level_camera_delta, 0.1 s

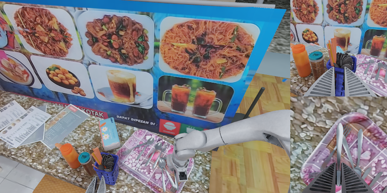R 129 961 415, -1 98 17, -100 0 -7, 11. L -229 830 313, -4 37 93, 100 -1 5, 21. Camera 1029, -2 70 71, 100 3 0

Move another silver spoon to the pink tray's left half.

R497500500500500500489 L500500500500500500501
